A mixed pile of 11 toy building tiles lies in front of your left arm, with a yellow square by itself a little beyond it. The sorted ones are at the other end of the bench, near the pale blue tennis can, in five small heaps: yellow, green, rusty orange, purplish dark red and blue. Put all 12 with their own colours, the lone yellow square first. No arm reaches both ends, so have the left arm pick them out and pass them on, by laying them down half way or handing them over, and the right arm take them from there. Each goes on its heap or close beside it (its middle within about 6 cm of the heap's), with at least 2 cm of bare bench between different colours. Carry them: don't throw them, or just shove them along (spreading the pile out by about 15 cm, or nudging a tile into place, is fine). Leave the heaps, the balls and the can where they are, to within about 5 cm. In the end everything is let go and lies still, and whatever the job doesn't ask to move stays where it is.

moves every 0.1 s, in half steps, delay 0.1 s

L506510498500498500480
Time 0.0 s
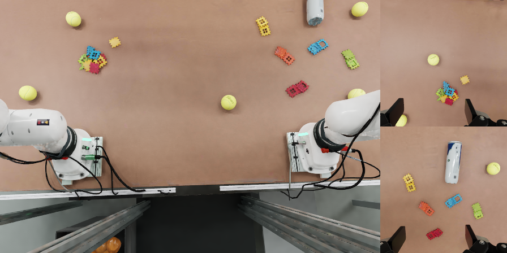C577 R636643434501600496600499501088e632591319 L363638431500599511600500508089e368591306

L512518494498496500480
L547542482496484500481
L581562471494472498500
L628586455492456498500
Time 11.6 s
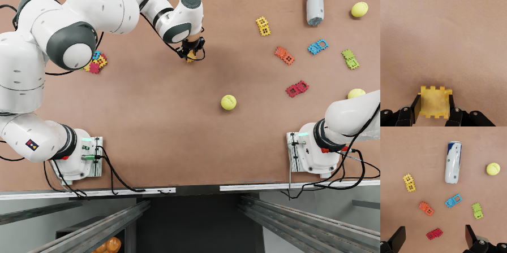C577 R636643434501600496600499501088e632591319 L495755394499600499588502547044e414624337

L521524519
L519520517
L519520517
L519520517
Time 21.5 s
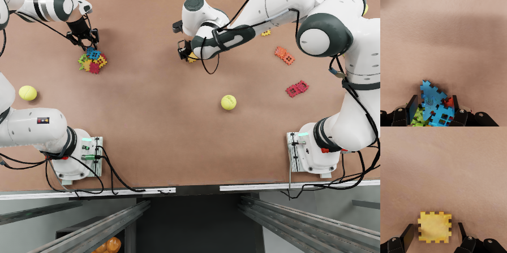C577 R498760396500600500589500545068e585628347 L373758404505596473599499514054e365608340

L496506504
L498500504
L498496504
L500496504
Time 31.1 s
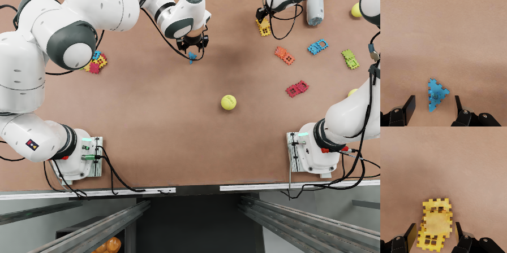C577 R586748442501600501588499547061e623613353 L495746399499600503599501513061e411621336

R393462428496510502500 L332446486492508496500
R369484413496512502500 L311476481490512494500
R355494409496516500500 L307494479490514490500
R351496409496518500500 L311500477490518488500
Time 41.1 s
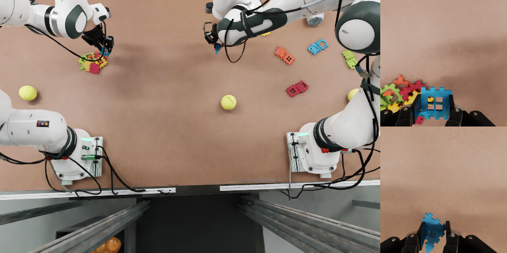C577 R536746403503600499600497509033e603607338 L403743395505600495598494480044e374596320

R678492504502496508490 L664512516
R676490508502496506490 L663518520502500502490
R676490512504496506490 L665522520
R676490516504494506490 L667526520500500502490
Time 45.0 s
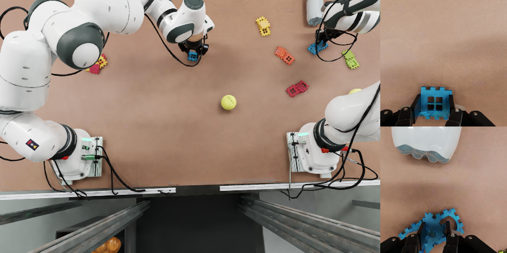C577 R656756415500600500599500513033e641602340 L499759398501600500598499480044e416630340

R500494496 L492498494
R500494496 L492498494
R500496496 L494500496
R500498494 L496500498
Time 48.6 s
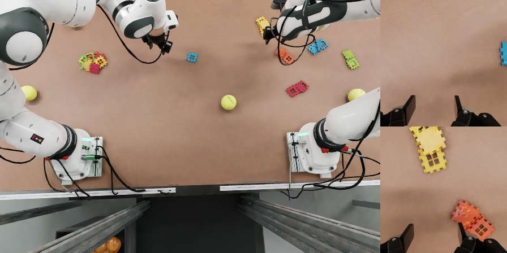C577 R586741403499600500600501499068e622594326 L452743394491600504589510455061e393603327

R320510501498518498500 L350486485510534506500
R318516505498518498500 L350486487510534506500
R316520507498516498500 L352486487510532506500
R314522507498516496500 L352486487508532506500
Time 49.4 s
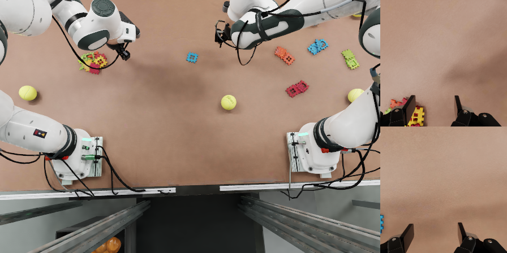C577 R535740396499600500599501484068e605602331 L411743390485598513570520432061e379594315

R311536511500508498500 L372498489508518500500
R331542516500506498500 L398498492506514500500
R353544519500504496500 L420496495506510498500
R399542526500504496500 L452492498504508498500
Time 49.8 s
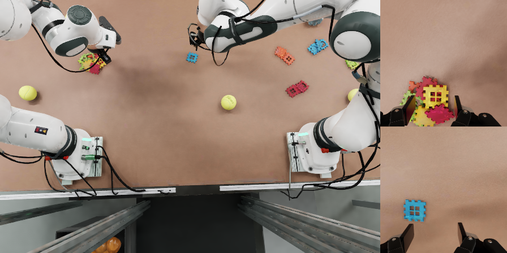C577 R507741392498600499598502481068e593611336 L390745388483597516563523426061e374593312

R435536532502504496500 L474490503504506496500
R467528535502504496500 L490486506504504496500
R487522534502504496500 L496486508506504496500
R495518532502502494500 L498486508506502496500
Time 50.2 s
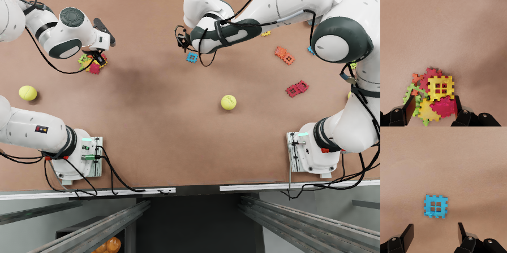C577 R499744393498600498598502480068e588616338 L387746387484597516562523425061e372592312

R497516528504502496500 L496486508506502496500
R497518526504502496500 L496486508
R499520526 L496486508
R497518522 L496486506
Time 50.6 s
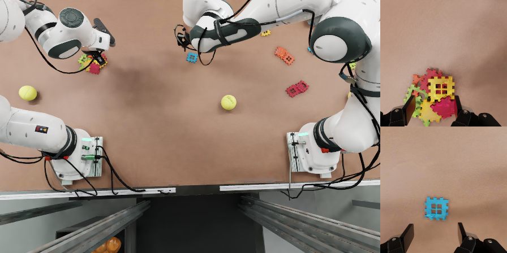C577 R499744394499600500598501480068e587618339 L387745388485597517561523424061e372592311

R497514516 L498490504
R498508510 L500494502
hold
R500496500
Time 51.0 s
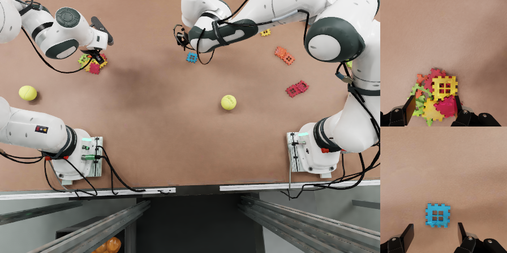C577 R498747396500600500598500479068e586620340 L386744388485597519562524425061e372592310

R502494498
R504494496
R504496496
R504496496
R504496496
R504496496
R504496496
R504496494
R504496494
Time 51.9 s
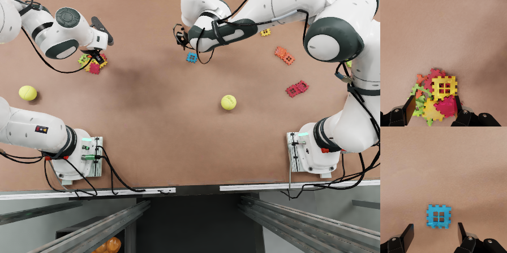C577 R498746397500600500598500479068e586620341 L387744388485597519561524425061e372592310

R504496494
R504498496
R504500496
R504500496
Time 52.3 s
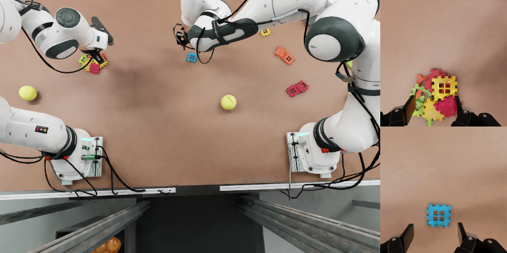C577 R498746396500600500598500479068e586620341 L387744388485597519561524425061e372592310

hold
hold
hold
hold
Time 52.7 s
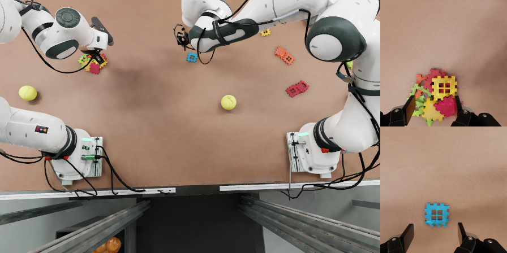C577 R499746396500600500598500479068e587619340 L387744388485597519561524425061e372592310

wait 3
R498510502500504500500 L502508502500498500500
R498520500500508500500 L502516500
R498536500500508500500 L502534498
R496552502 L502548500
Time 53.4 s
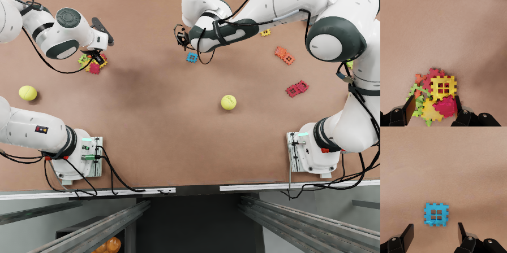C577 R499746395501600500597499477068e586620341 L386745388485597518561523424061e372593312

R492562506 L504556502
R490568508 L506560504
R490562512 L506552504
R490552512 L506542506
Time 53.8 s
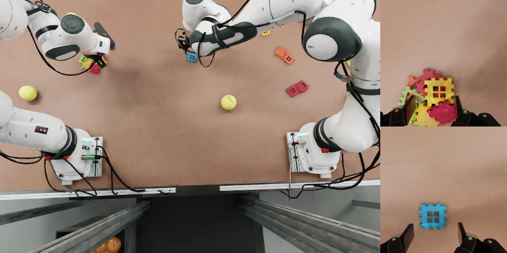C577 R500752394501600499597499476068e586621342 L386752387485597518561523425061e373595318

R489538514 L506528506
R487528516 L504516506
R487522516 L504508506
R487522516 L504504504
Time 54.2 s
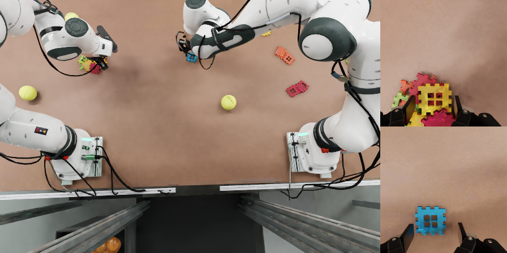C577 R500757394501600498597499476068e585624343 L386757388485597517561523424061e374598324

R485522515 L504504502
R485524515 L504504502
R485522515 L504504500
R485520515 L504502502
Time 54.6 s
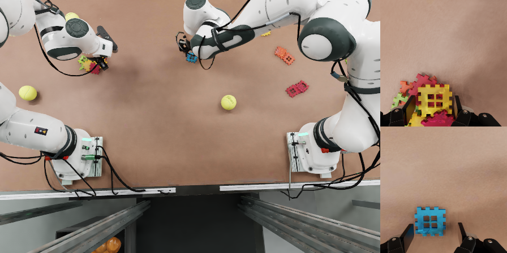C577 R500757394501600498597499476068e584624343 L386758388485597517561523424061e374598325

R485518515 L504502502
R485516515 L504500502
R486516513 L504500500
R488512510
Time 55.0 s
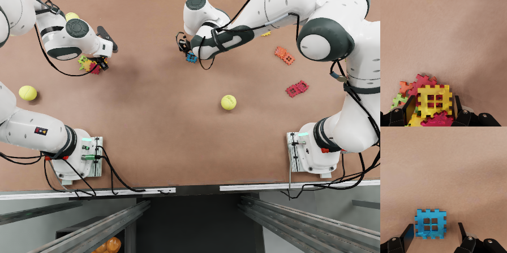C577 R500759395500600499597500476068e584625343 L387758388485597518562523425061e374598325

R490506506
R494502502
hold
R504496500
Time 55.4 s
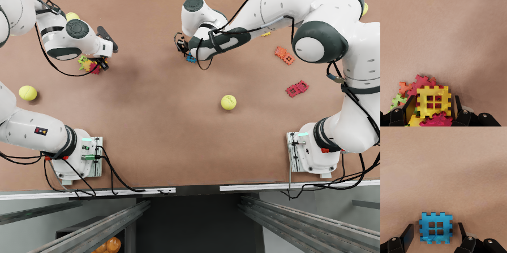C577 R498760396500600500597500476068e582627343 L387758388485597518562523425061e374598326

R506496500
R506496498
R504496498
R504496498
R504496498
R504496498
R504496498
R504496498
R504498498
R504498496
R504500496
R504500496
R504500496
R504500496
R504500496
R504500496
R504500496
R504500496
R504500498
R504500498
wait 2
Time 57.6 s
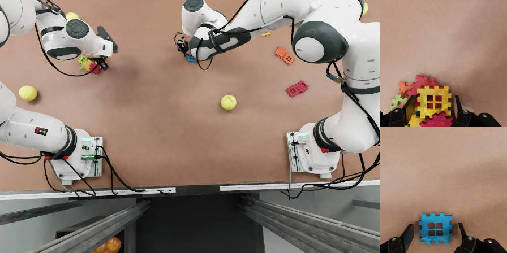C577 R498760396500600500597500476068e582627343 L387758388485597518562523425061e374598326

hold
R498500500500500500460 L500500500500498500460
R498500500500500500460 L500500500500498500460
R498500500500500500460 L500500500500498500460
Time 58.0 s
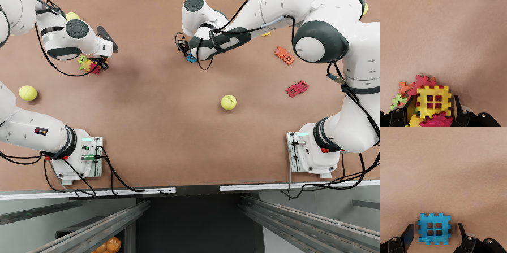C577 R499760396501600500597500476052e582627343 L387758388485597518562523425044e374598326

R498500500500500500460 L500500500500498500460
R498500498500500500460 L500500500500498500460
R498500498500500500460 L500500500500500500460
R498500498500500500460
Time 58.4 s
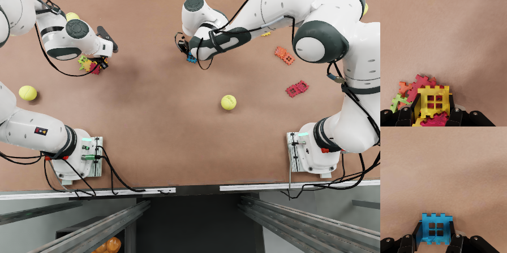C577 R499760396500600500597500476043e582626343 L387758388485597518563523426044e374598326

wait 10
R500492502 L500494500
R500484502 L500488500
R506450502 L500466500
R514420503 L500442500
R548408504 L510422500
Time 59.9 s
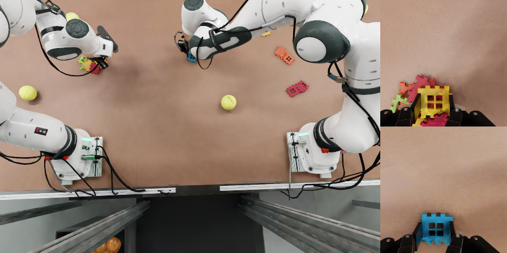C577 R499756396501600501597499476043e584623342 L388757389486597518563523425044e374598324

R584408505 L514408495
R632436507 L538420487500498502490
R668464506 L561438482498496502490
R686486507496496504490 L591460481496494500490
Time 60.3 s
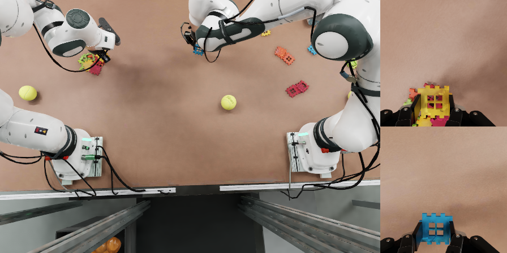C577 R513745399504600502597497474043e592614339 L395748392486597519563523426044e375595318

R688496507496496508490 L617478484494494500490
R686496505498496510490 L634486495492492498490
R682494507498496510490 L644490503492488496490
R678490508500496508490 L648498509490484494490
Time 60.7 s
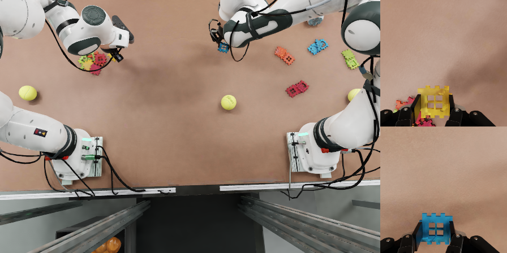C577 R542746402504600500597496475043e605605336 L413744390488598517565521427044e379595316

R678488512500496508490 L650506511488480494490
R676486516502496508490 L650510513486478491490
R675486518504498508490 L652510514486478491490
R675488520504498508490 L652510514484478491490
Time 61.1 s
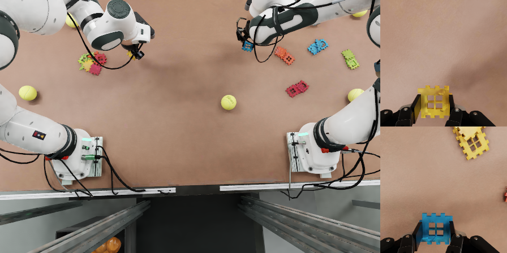C577 R571746404504600498597496477043e615599332 L436744392491599513572515432044e386598321

R675488522504498508490 L654508514484478491490
R673488524504496508490 L656506514484478491490
R673488526506496508490 L656506512486478489490
R673488528506496508490 L658504512486480491490
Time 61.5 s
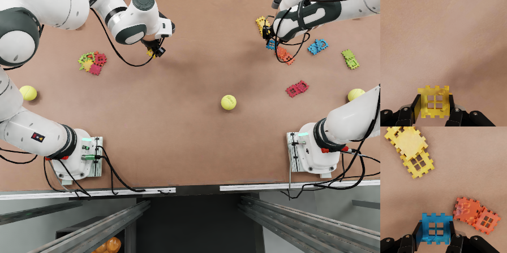C577 R599746406503600497597496477043e623596329 L458744394495600508578509438044e394605328

R673488530506498506490 L658504510486482491490
R673488532508498506490 L658506512488484494490
R673488534508498506490 L658508512488486494490
R669490534508498506490 L642522511488488496490
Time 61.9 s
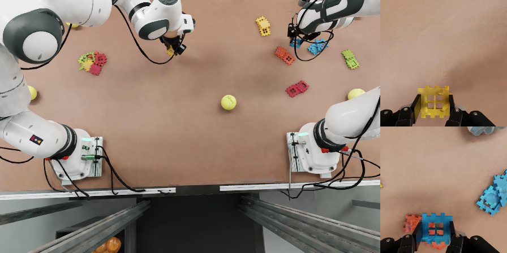C577 R626745408502600497597497478043e630595328 L480745395498600505582504443044e402613334

R667492534508498506490 L626534509488490496490
R639506535508498504490 L592548507490492496490
R613520538508498504490 L564556506490494498490
R567540540506498504490 L536554505492494498490
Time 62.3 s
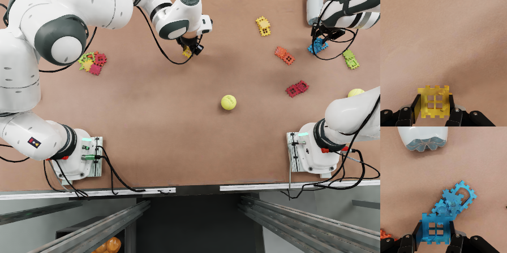C577 R650745408502600497597498478043e636595329 L496751396500600502584502445044e411623338

R537556541506498504490 L518546505494494500490
R517560541506498502490 L510532504496496500490
R509556538506498502490 L508520504
R507540536506498502490 L508508504
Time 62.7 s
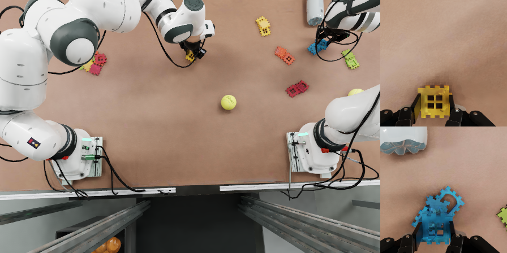C577 R653750409501600497597498478043e638597333 L497759396499600500584501446044e414629341

R507526536506498502490 L508500504
R507514538506498502490 L508496506
R507506538506498502490 L508494506
R507504536508498502490 L508492504
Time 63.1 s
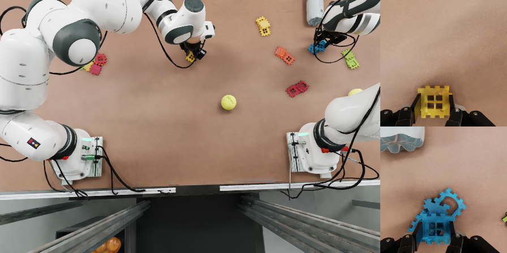C577 R654754409501600497597498478043e638599337 L498760396499600500584501446044e414630341

R505506534506498502490 L506494502
R505506532506498502490 L504498500
R505506528506498502490
R505508520
